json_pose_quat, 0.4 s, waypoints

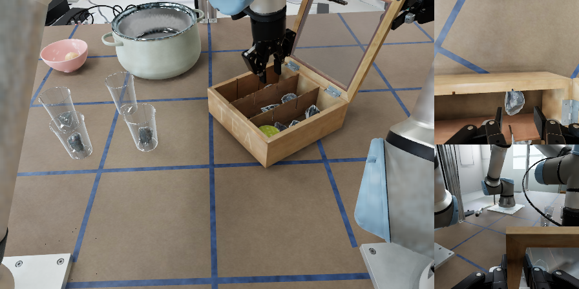R 463 -367 239, -50 82 -29, 86 52 0, 24. L 535 -154 78, 6 -12 -99, 50 -85 14, 44. Camera -146 -13 534, 70 0 -71, -3 -100 -3
{"right": {"position": [0.463, -0.367, 0.239], "rotation": [0.520, -0.395, -0.699, -0.291], "gripper": 0.024}, "left": {"position": [0.535, -0.154, 0.078], "rotation": [0.069, 0.962, 0.263, 0.015], "gripper": 0.044}}

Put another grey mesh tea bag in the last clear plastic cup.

{"right": {"gripper": 0.000}, "left": {"position": [0.536, -0.160, 0.030], "rotation": [0.070, 0.962, 0.262, 0.014]}}
